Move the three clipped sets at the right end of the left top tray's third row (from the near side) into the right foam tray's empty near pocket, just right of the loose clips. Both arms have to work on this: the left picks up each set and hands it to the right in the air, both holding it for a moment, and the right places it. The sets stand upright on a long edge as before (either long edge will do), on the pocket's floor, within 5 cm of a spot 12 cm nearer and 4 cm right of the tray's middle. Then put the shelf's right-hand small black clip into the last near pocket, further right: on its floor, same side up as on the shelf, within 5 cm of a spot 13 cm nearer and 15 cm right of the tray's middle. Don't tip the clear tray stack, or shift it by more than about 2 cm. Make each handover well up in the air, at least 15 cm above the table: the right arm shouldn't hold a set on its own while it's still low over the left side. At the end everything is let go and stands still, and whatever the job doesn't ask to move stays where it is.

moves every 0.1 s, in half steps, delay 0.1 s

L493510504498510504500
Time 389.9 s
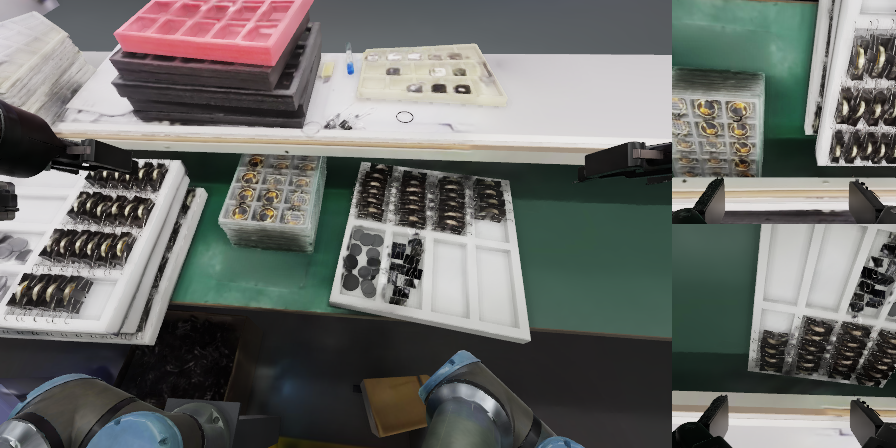C558 R593585321503587548400501505088 L409587331502587549400500505088

L487518510496520505500
L479530515494530509500
L478534518492534510500
L470548523488548514500
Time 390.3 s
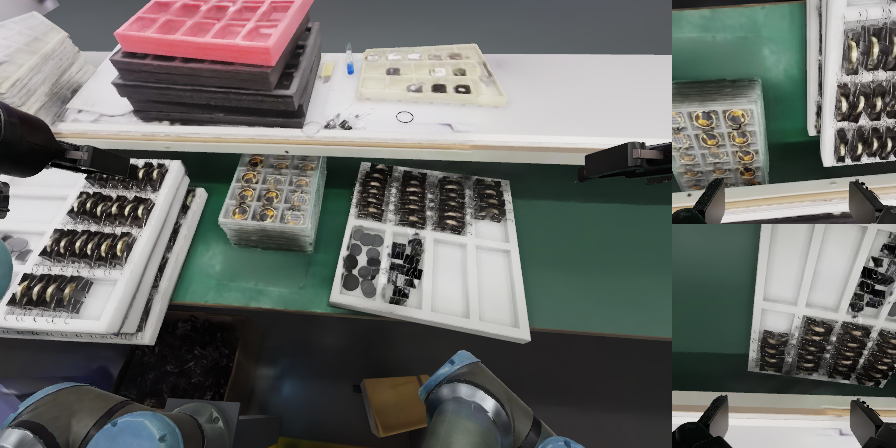C558 R593585321503587548400501505088 L406591333506589546402495521088

L463556527487558517500
L456562532485566518500
L457562533485566518500
L455564534485568518500
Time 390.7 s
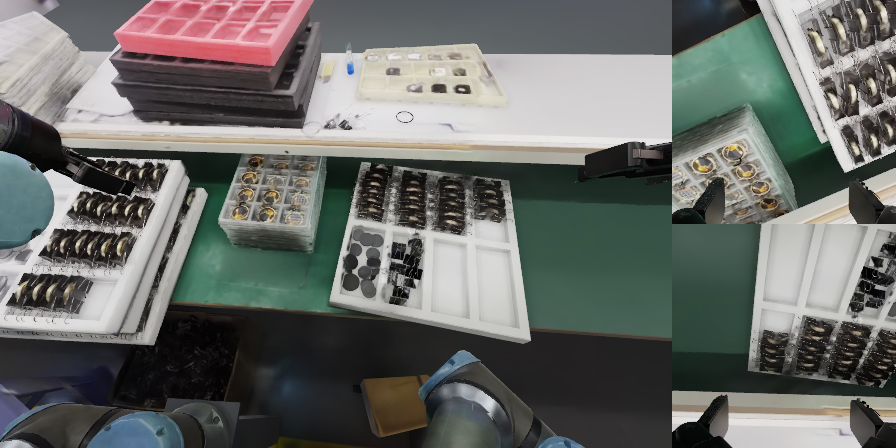C558 R593585321503587548400501505088 L398602338511594534419489557088

L456564532486568520500
L454564533486568520500
L454564533485568521500
L454564533484566519500
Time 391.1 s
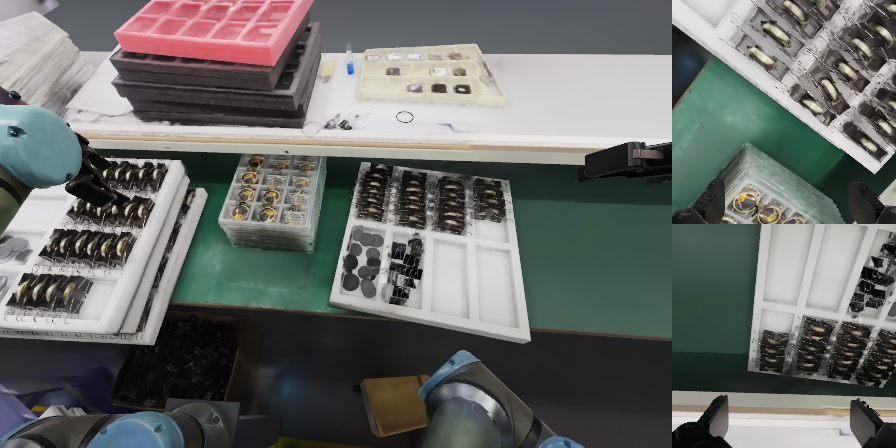C558 R593585321503587548400501505088 L389615345510598518458488590088

L455562530484566519500
L458558530487562517500
L458554528489558516500
L469542521491544512500
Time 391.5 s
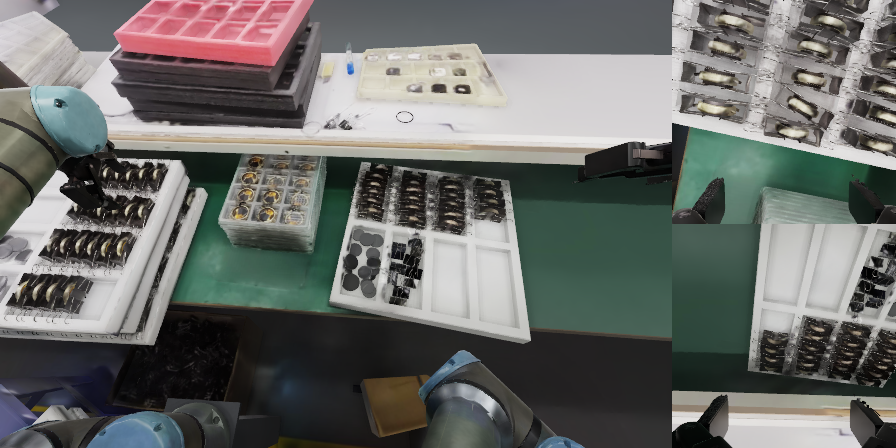C558 R593585321503587548400501505088 L382625350505600508493492599088

L477530516492532510500
L484522512494524509500
L484522512495524508500
L491514508498514504500
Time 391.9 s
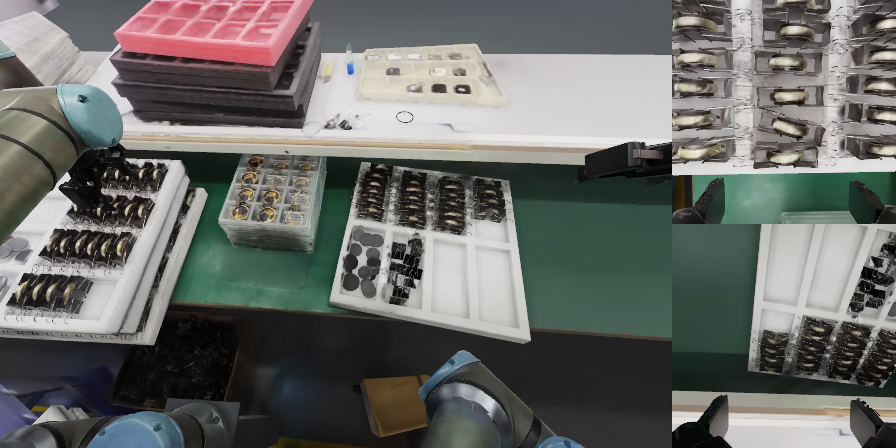C558 R593585321503587548400501505088 L378630352500600503512497599088

L496506505
hold
hold
hold
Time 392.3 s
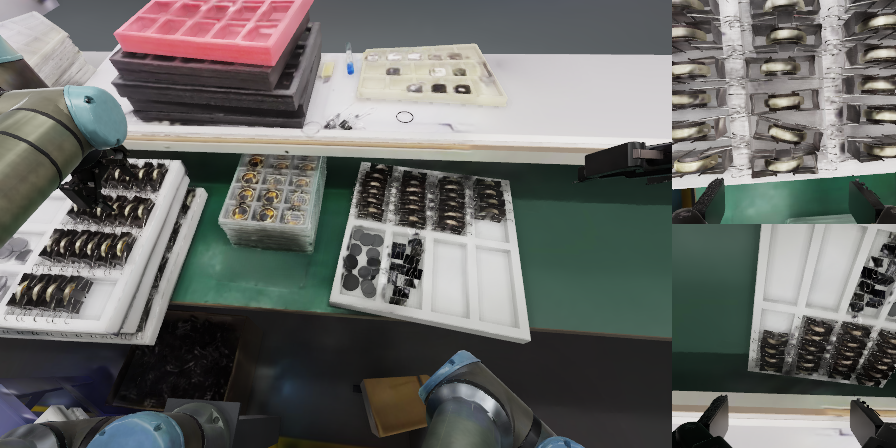C558 R593585321503587548400501505088 L378631352499600503514497599088

L501514502
L501528502500496500500
L505558501500492500500
L507576503500490500500
L505580501500492500500
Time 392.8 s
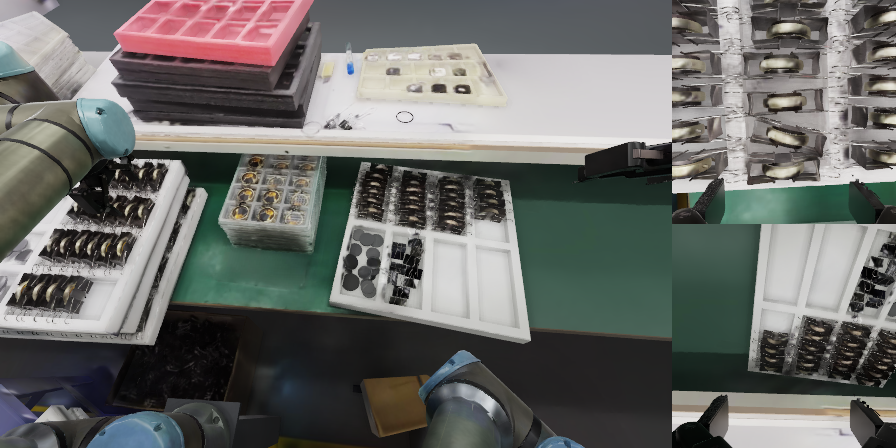C558 R593585321503587548400501505088 L379639353499600503510497599088

L503568501
L502550499
L502538499
L502520499
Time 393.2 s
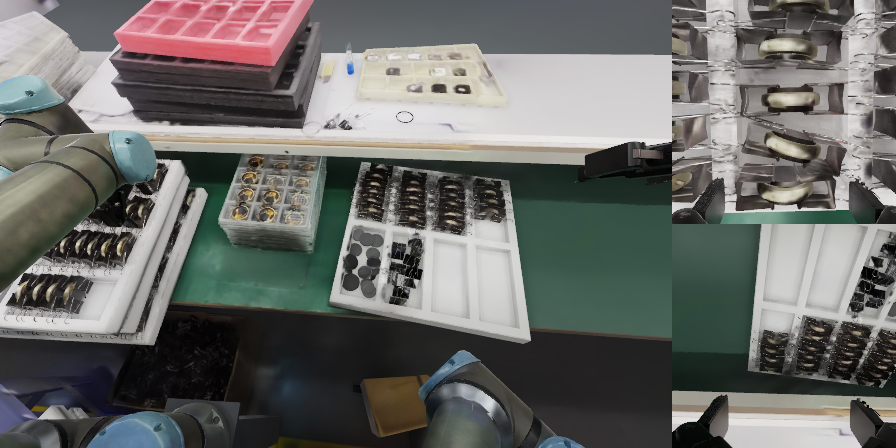C558 R593585321503587548400501505088 L379649353499600503508497600088

L502508499
L502500499498500501460
L502500499498500501460
L500500500500500500460
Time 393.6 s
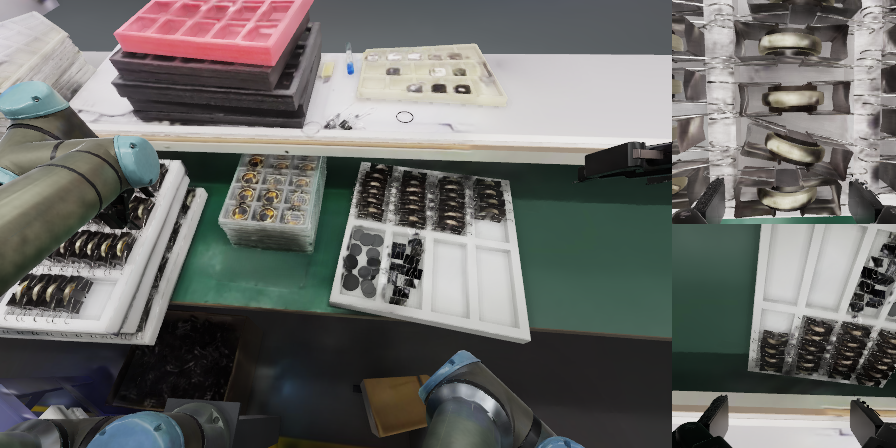C558 R593585321503587548400501505088 L379650353499600502508498600071

L500500500500500500460
L500500500500500500460
L500500500500500500460
hold
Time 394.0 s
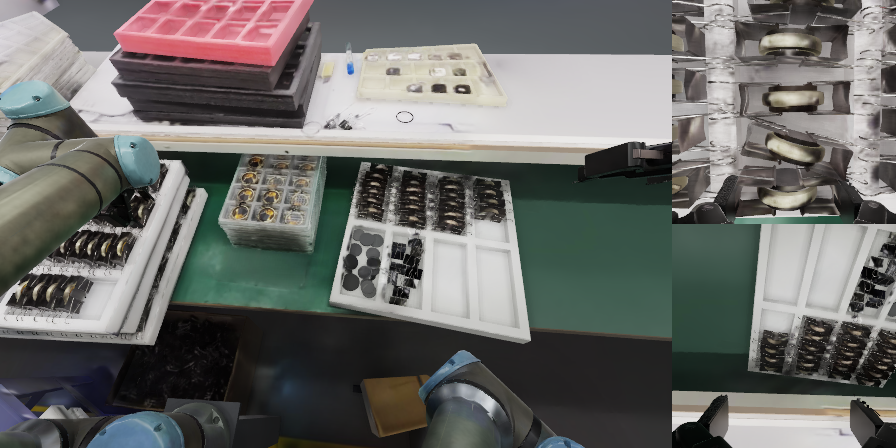C558 R593585321503587548400501505088 L379650353499600503508497600071

hold
R482504504502490503500 L499486498
R461506510503482505500 L499472498
R445508513507474507500 L500442500
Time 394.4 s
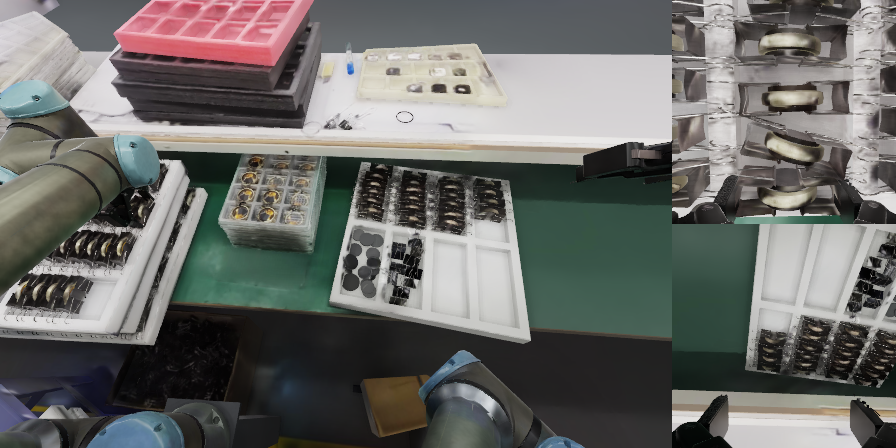C558 R589586322498587550400499498088 L379647353499600502508498600071

R441508515507472507500 L501422502
R418514519509460511493 L523400500507506493490
R398516525510450513493 L547392497515514486490
R379520529512440516489 L590416494531526474490
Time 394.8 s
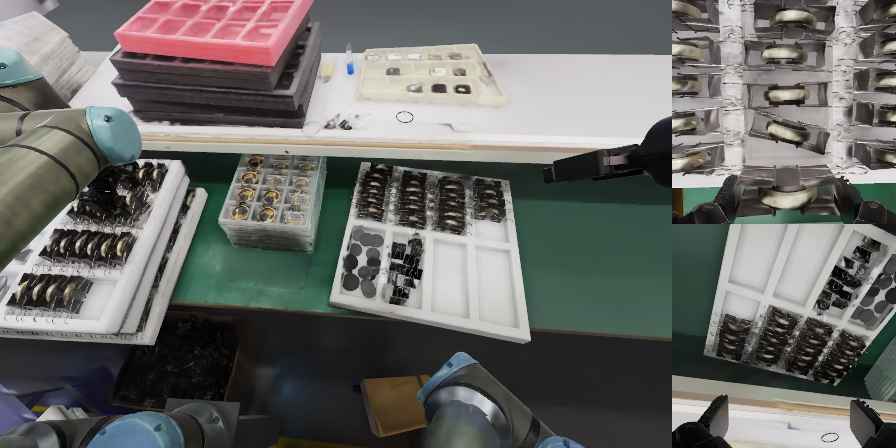C558 R576588326482584552403494476081 L383633353503600506511494599071

R376520531512438516495 L617444492540534466490
R372522531512438516491 L634468489547540462490
R372520529512438516495 L634468489547540462490
R374520528513438518491 L633470487547540462490
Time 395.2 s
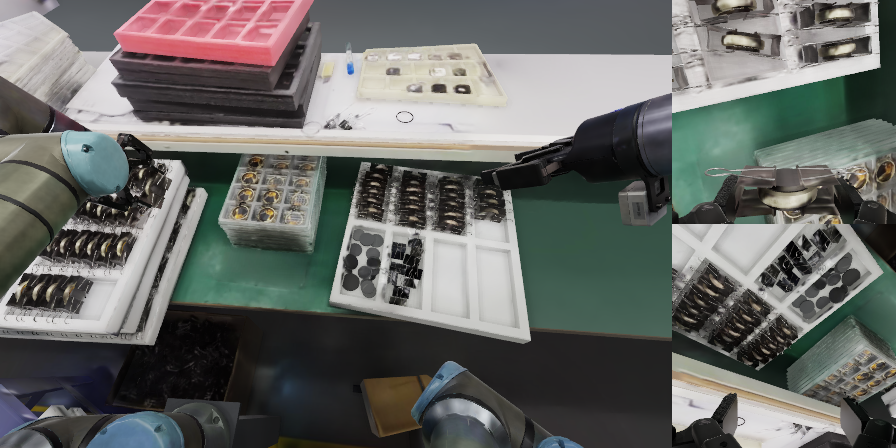C558 R553591331454576546421488440072 L405624351529591529528463589071

R374520528513438518500 L634470486545540463490
R372518529513438518492 L634470486545540463490
R372518529512438516500 L634470486545540463490
R374518528513438518493 L633470484546540460490
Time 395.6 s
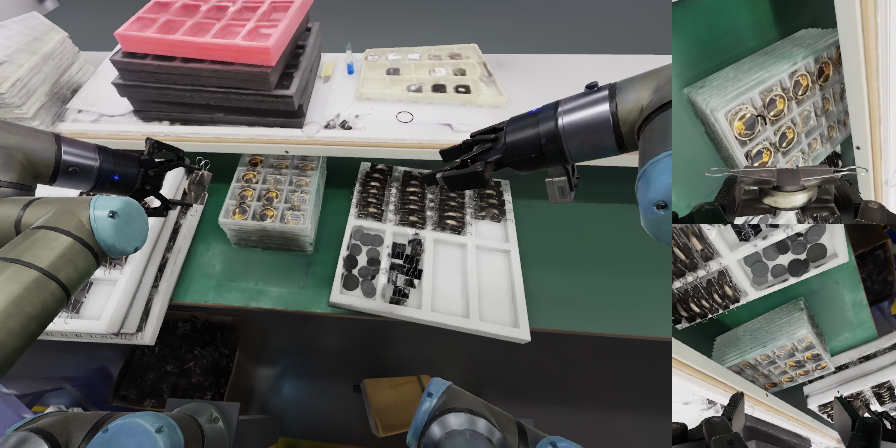C558 R529595336431567528452487413064 L430619349558570542535432565071

R374520528513438518500 L633472484544540461490
R378518527513438518493 L632472483544540461490
R380518526512440516500 L631472484544538464490
R394516522511446514493 L621476483540536466490
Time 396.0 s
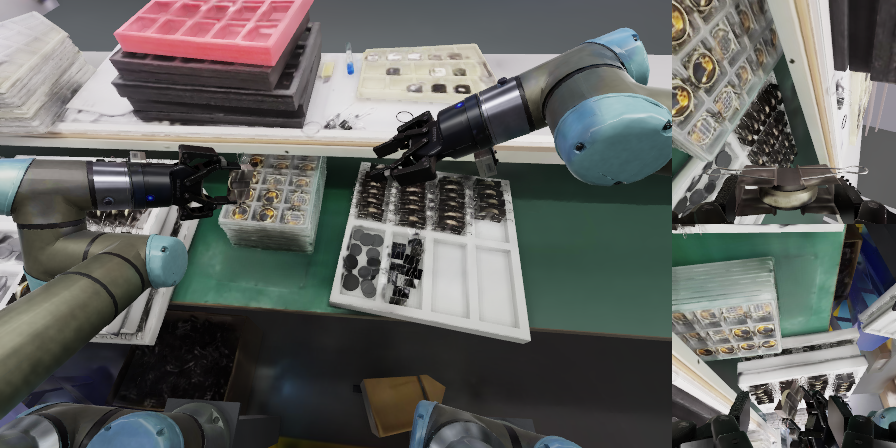C558 R507598341418557503491492401056 L454613346583540540528410533071

R403516522510452513500 L610478484537532468490
R428510516508464509495 L584484488528526476490
R445508513507474507500 L563486492521520480490
R459506509506478506500 L546488495517514485490
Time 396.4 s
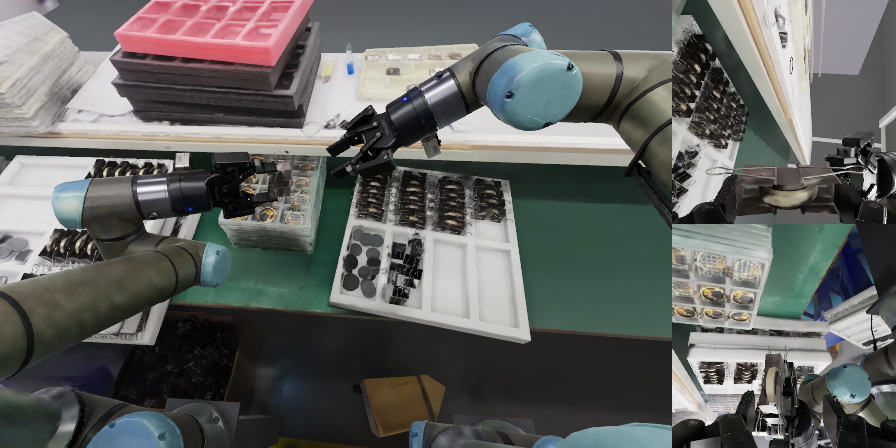C558 R491601345416551484518498402051 L472610344594516529514401509071

R457508510504478507500 L544490495515514486490
R471504506502486503500 L527494495509508492490
R488502503 L512498497
hold
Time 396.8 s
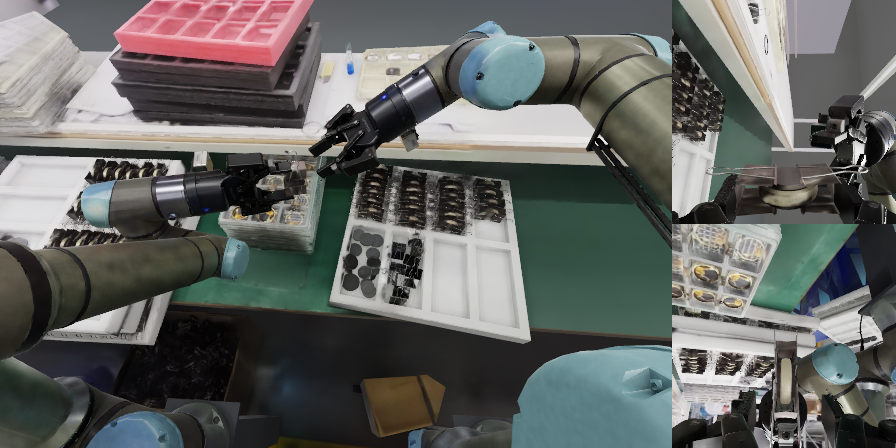C558 R487601346416550478526500403051 L476609343596510526510401503071

hold
hold
R489508497
R478518495
R460530489500500500493
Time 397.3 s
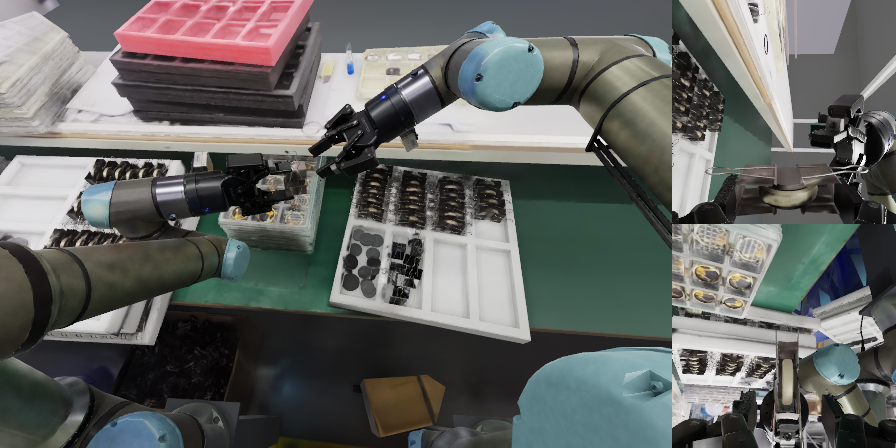C558 R485603346416550478526500403051 L476609343596510526510401503071

R454538486500500500493
R459534487500500500491
R470526493
R486512497
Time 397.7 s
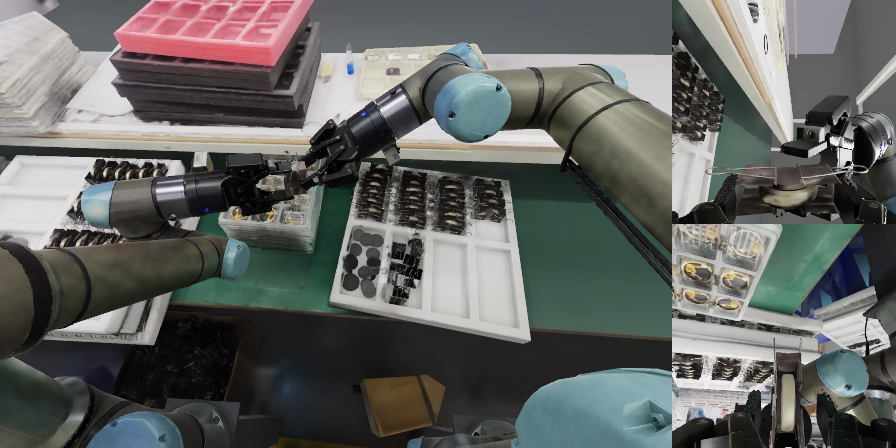C558 R478608344416550478526500403042 L476609343596510526510401503071

R495506499
R500500500498500501460
R498500501500500500460
R498500501500500500460
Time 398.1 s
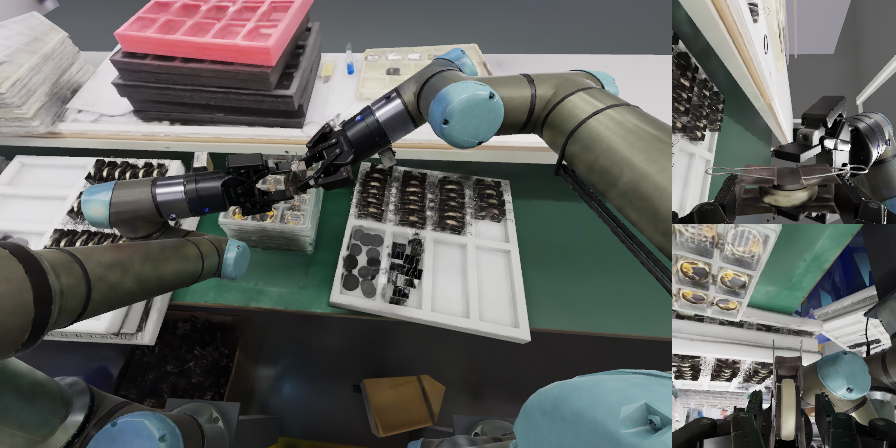C558 R477609343416550478526500403025 L476609343596510526510401503071

R498502501500500500475
R499502498500500500480
R499502498500500500480
R500500500500500500480
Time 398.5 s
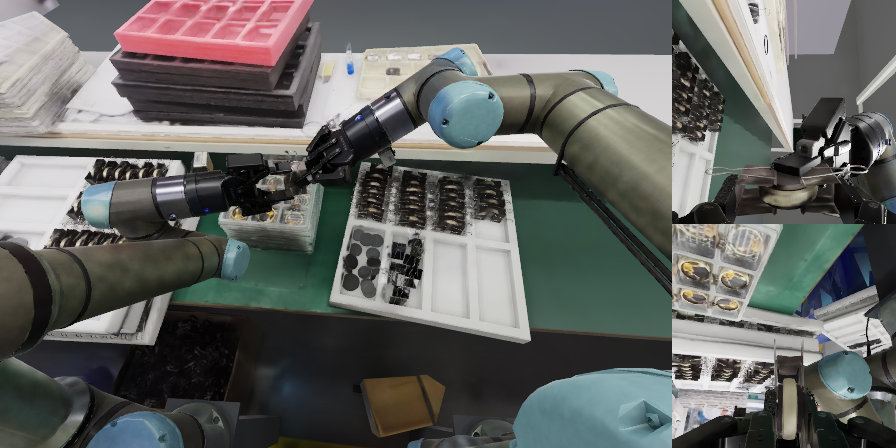C558 R477609343416550478526500403021 L476609343596510526510401503071

L500500500500500500517
L498500501500500500517
L497500499500500500517
L497500499500500500514
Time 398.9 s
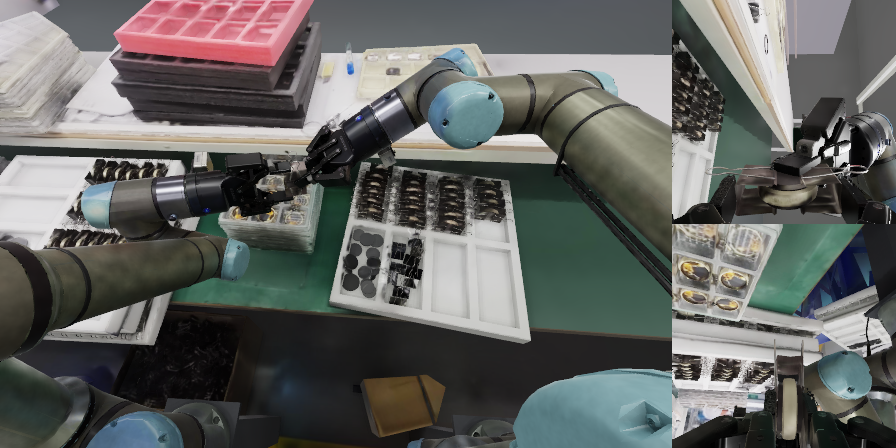C558 R477609343416550478526500403021 L476609343596510526510401503088

R514502503 L486498497
R527504507 L473496493
R558512511500502496490 L443496490498498504500
R577518514500502488490 L423498489495494508500
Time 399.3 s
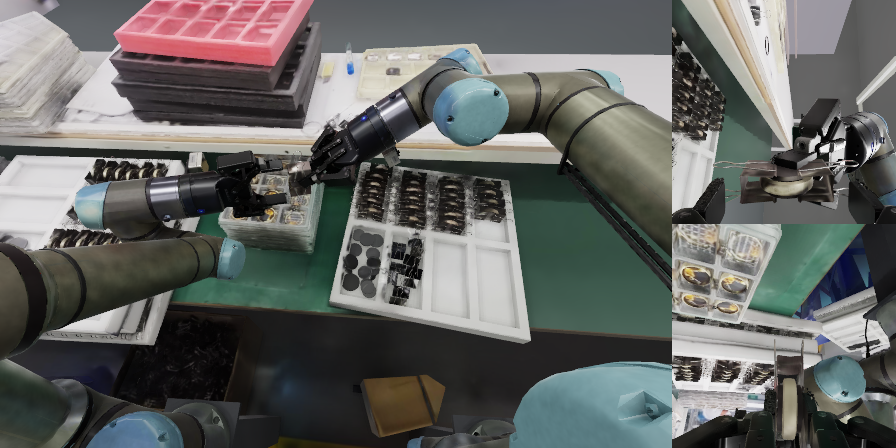C558 R482610344417550478526500403021 L472609342596511526510401504088

R600540502501508464490 L401508499484486519500
R566530497503506470490 L429510503485486518500
R574544487502510457490 L420516511478482525500
R542526493502504476490 L449512508484488517500
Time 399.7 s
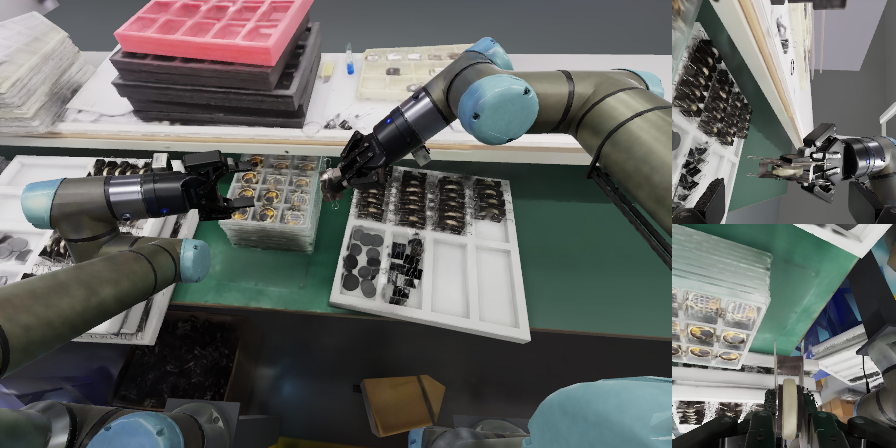C558 R496616344427565481522496402021 L457611343592525532521403515088

R576546486501510455490 L413516511474480527500
R588554484501510448490 L397524516470474535500
R620572478503516428490 L360528520463466546500
R619572479503514428490 L361532522460468546500
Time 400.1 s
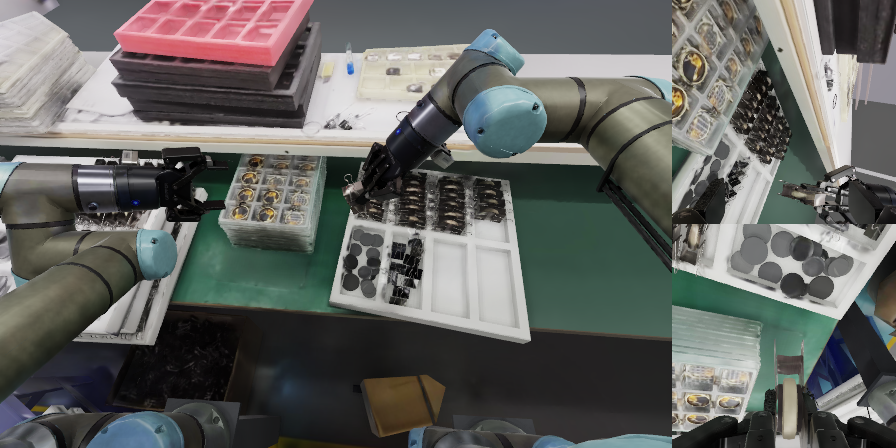C558 R512627342452587486512491401021 L438615345578550538536415538088

R619572479503514428490 L364530522460468546500
R620572478501514429490 L363530521460468546500
R619570477504514430490 L363530521462466545500
R619568477504514430490 L362532519459466544500
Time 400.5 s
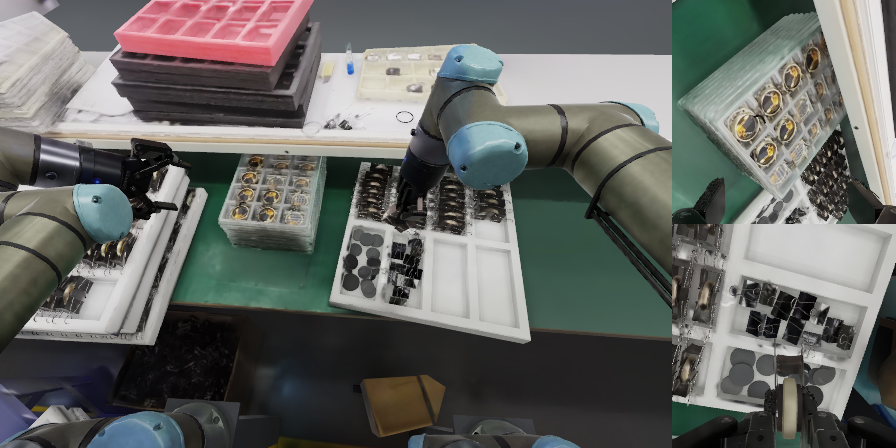C558 R535640338495599490499490401021 L413621349551579534547441566088

R619568477503514428490 L364532519459466544500
R619568479501516429490 L364530519459468544500
R610566480502514433490 L375528518464470541500
R601562481503512440490 L386526516466472537500
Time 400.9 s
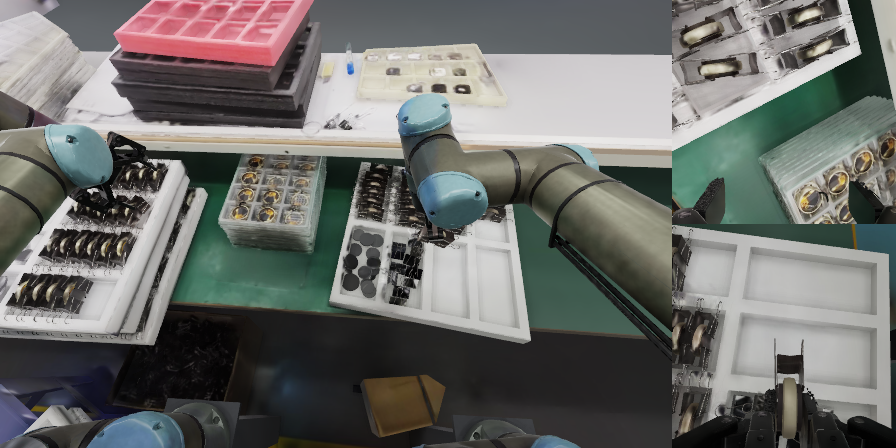C558 R556653334538592490485495401021 L388627353521596519543474586088

R572558484502508457490 L413520511476478529500
R552558489502506468490 L434514510480484521500
R523546495501504486490 L450510507484488517500
R510536497500502493490 L453510508485488514500
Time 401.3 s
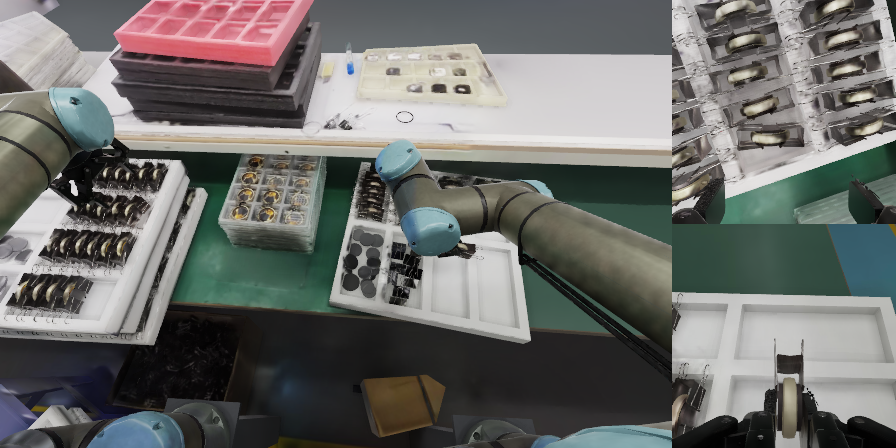C558 R567663332558581489481500402021 L375630355503600506535493593088

R499518498 L470506504492492510500
R499510498 L487504501
hold
hold
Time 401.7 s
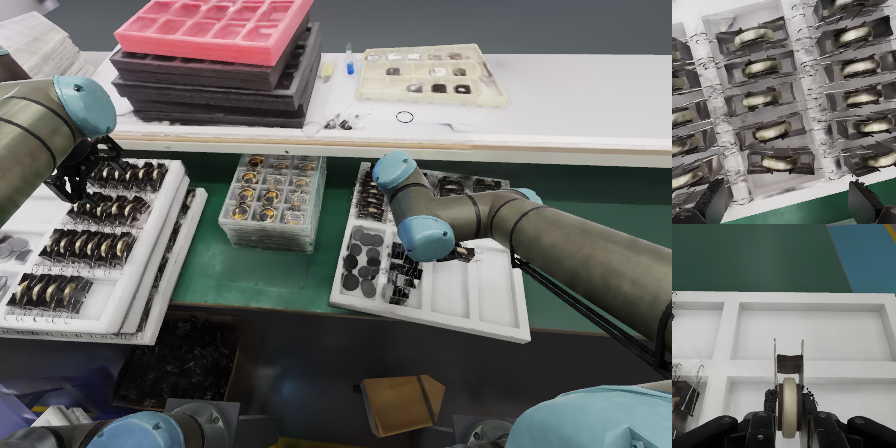C558 R567665331558581489480500402021 L371631355499600502532498595088

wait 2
R501512502 L500512500
R502524503 L500528500
R503538505 L502556499500502500500
R505542504 L502578499
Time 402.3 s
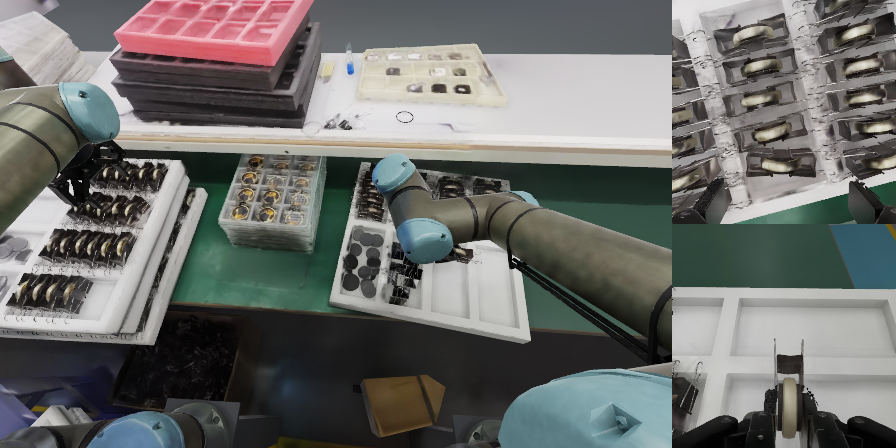C558 R567669332558581489480500402021 L371635355499600503532497595088

R504540502 L502580499500504500500
R503536501 L500570500
R502530499 L500550500
R502526499 L500538500
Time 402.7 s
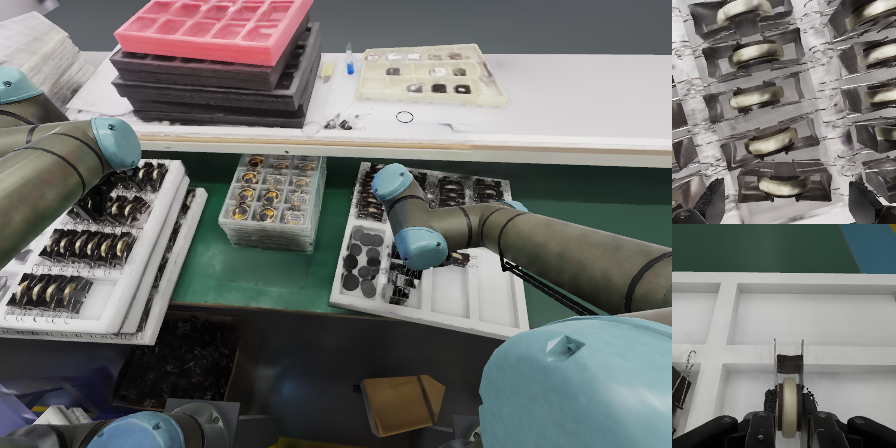C558 R568676332558581489480500402021 L371648355499600503534497594088

R502514499 L500520500
R501506502 L500510500
R500500500498502501514 L500502500497500499460
R500498500500502500509 L500500500497500499460
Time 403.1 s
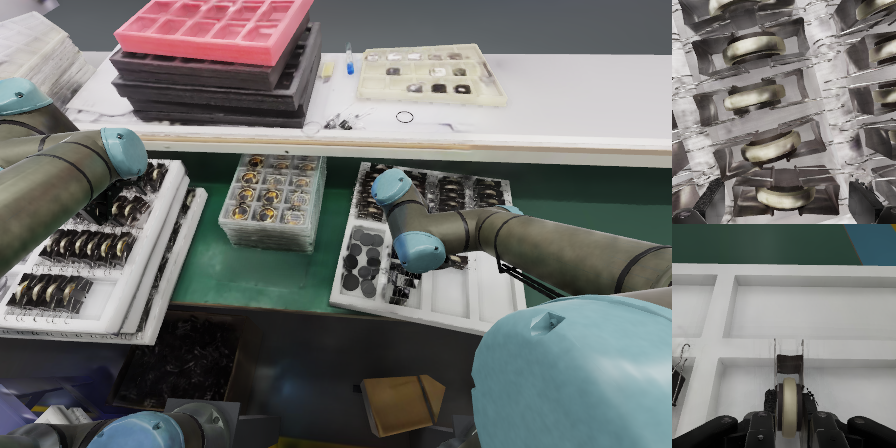C558 R568678332558581488480500402021 L371650355499600503534498594087

R500498500500502500509 L500500500500500500460
L500500500500500500460
L500500500500500500460
L499500498500500500460
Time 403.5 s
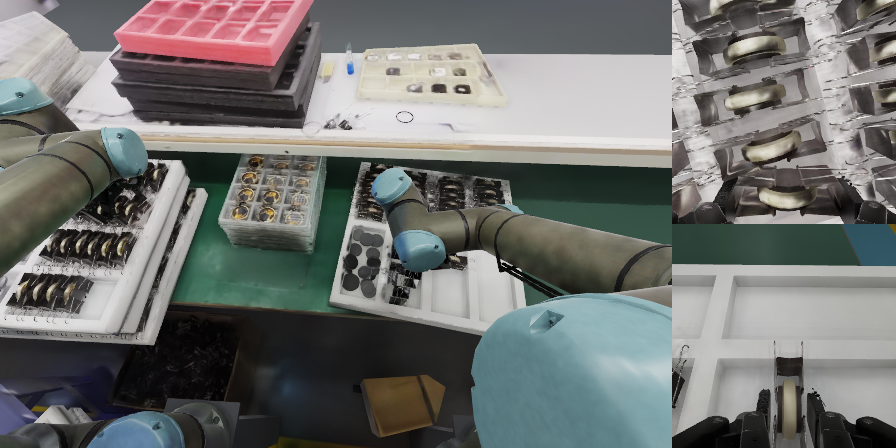C558 R568678332558581488480500402029 L371650355499600503534498594071

hold
hold
R500486500 L500486500
R500474500 L500472500
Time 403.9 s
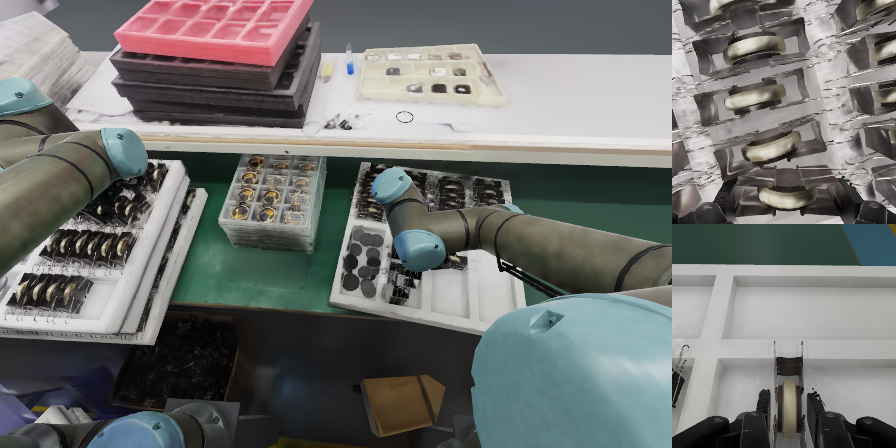C558 R568677332558581488480500402029 L371650355499600503534497594071

R501446502 L500438500
R500428500 L500416500
R482404504500498512500 L527396498506506491490
R462394507500494523500 L555394494514512484490
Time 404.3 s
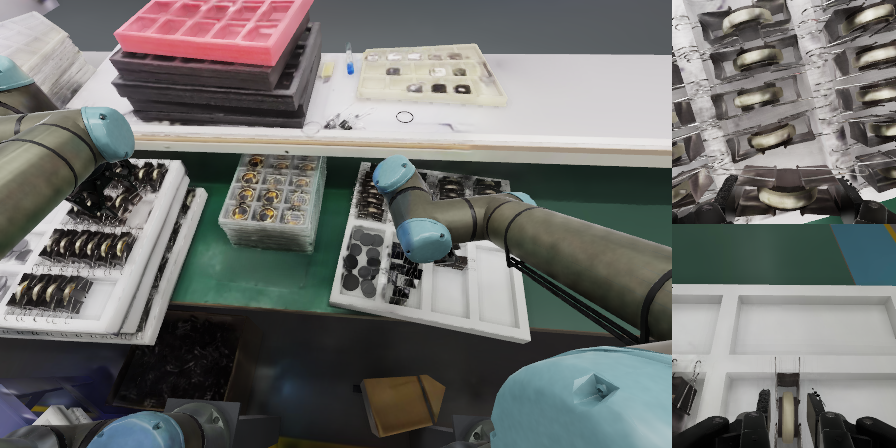C558 R567665332557581488480499402029 L372637355500600503534497594071

R428398513499490545500 L601418490526522470490
R407412517499488557500 L626448488535528462490
R390422520497488565506 L643470485538532455490
R389422518497486565506 L643470485539532457490
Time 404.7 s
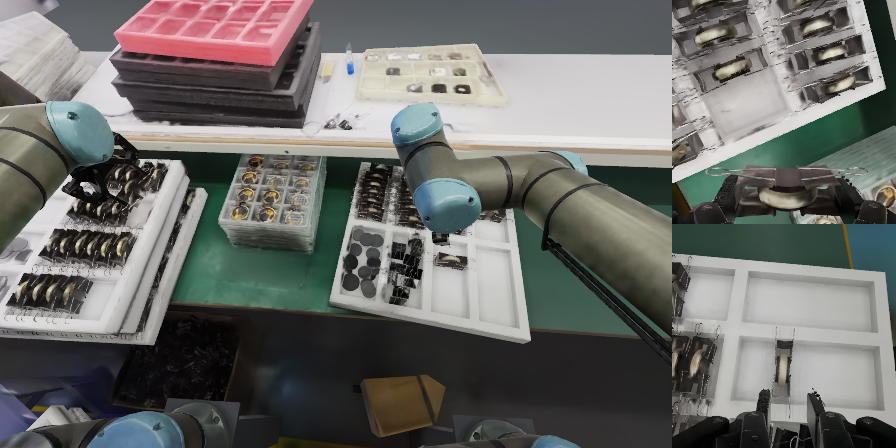C558 R548646335523597490489492401032 L397625353528593523546466582071

R389422518498486567508 L642470484538530458490
R389422518498486567500 L642470484539530457490
R390422520498486567506 L642470484539530457490
R390422520498486567500 L642470484539532457490
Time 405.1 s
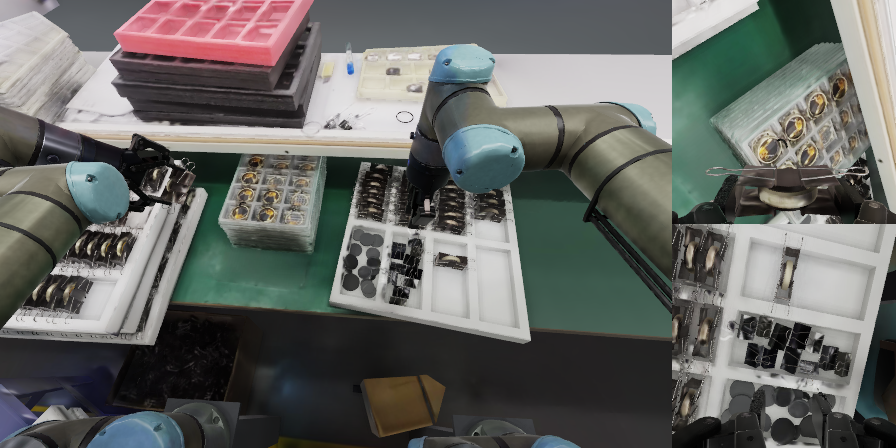C558 R530633338486599489501489401038 L419620350554577535547438563071

R390422520498486567506 L644470483538532458490
R389422518498486567500 L643470481537532457490
R392422519497486565505 L641474482537530457490
R392422519497488565500 L638474481537530457490
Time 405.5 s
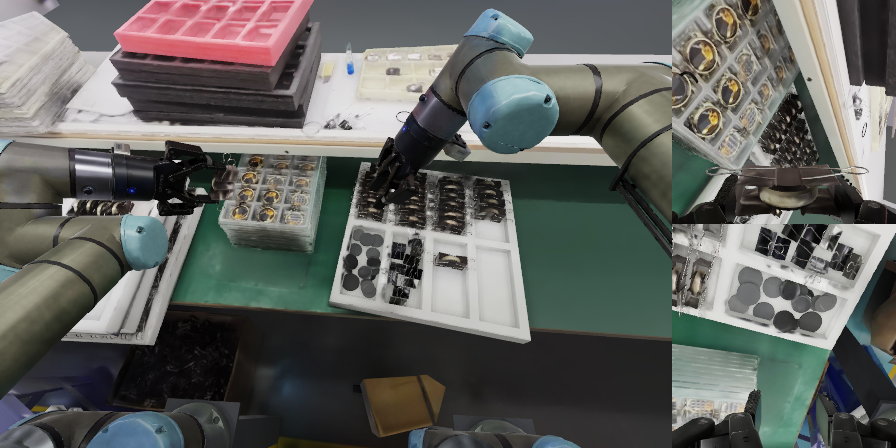C558 R510618342448584485514492401044 L446615347579549538536414535071

R401428518499488559500 L628476483533528461490
R411434515498490555500 L619476484530526465490
R435452512499492540500 L593482488524520474490
R450464510500494531500 L571488490518516480490
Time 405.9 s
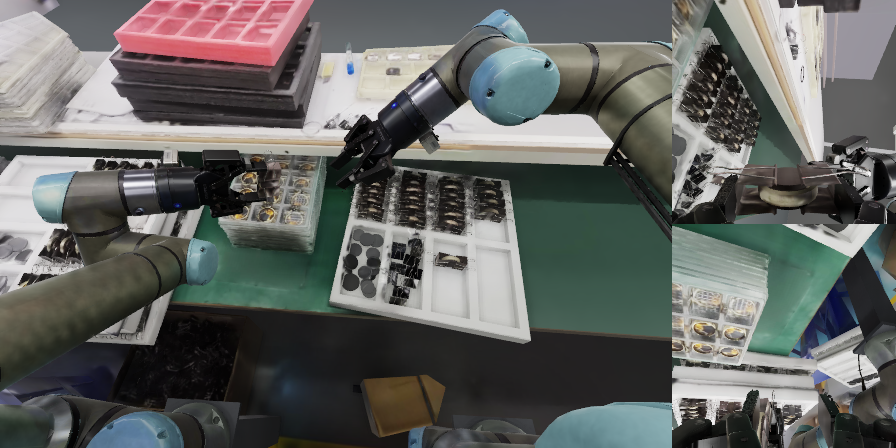C558 R493606345423561480522497403046 L468610344593522531519402511071

R462474507500494523500 L552490494513512483490
R464474506499494522500 L548492494511512484490
R477486505498496513500 L529494498506506491490
R490496503 L512498500
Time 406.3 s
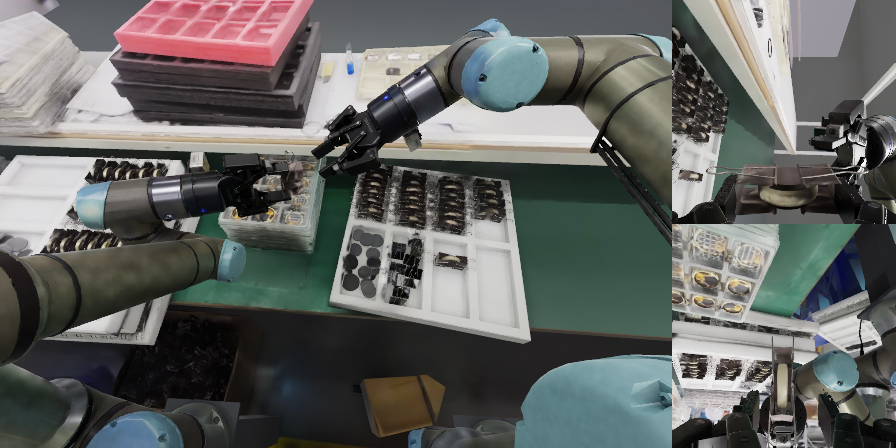C558 R487601346416550478526500403046 L476609343596511526510401503071

R500502500
hold
hold
R489510497
R478520495
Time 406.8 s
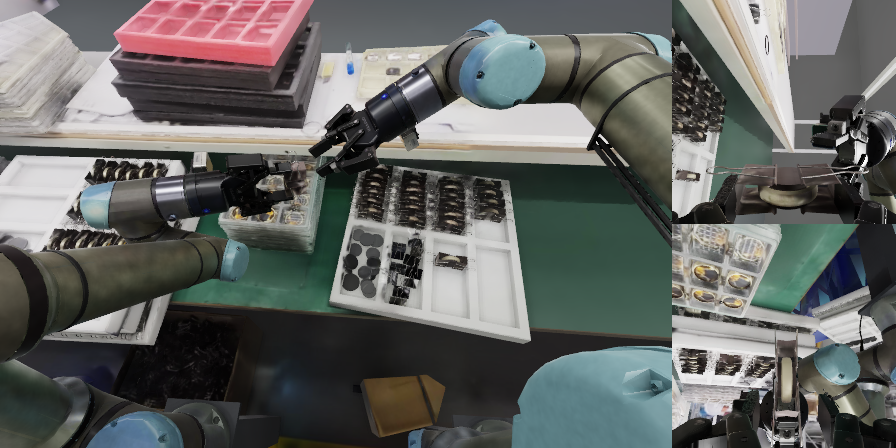C558 R486602346416550477526500403046 L476609343596511526510401503071

R462532491
R453540489
R459534490
R470526493
